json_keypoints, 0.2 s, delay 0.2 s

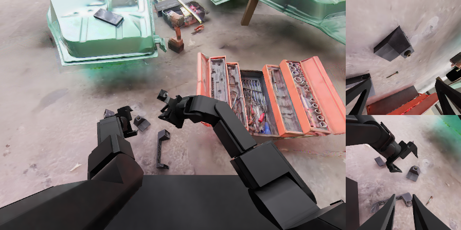R 510 68 312, 24 73 -65, 95 -30 1, 25. L 584 230 119, 54 -29 -79, 84 28 47, 99. Base. Camera 219 27 822, 49 0 -87, 0 -100 0
{"right": {"points": [482.0, -19.5, 389.3, 488.9, 74.3, 311.5, 531.8, 60.9, 312.1]}, "left": {"points": [518.4, 265.1, 213.6, 633.4, 246.3, 147.5, 533.6, 213.3, 91.0]}, "base": [0.0, 0.0, 0.000]}

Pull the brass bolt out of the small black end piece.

{"right": {"points": [481.5, -20.3, 375.4, 487.6, 72.7, 296.5, 530.1, 59.2, 296.6]}, "left": {"points": [516.4, 266.1, 200.6, 630.0, 247.2, 132.1, 529.2, 212.8, 78.3]}, "base": [-0.1, 0.0, 0.000]}
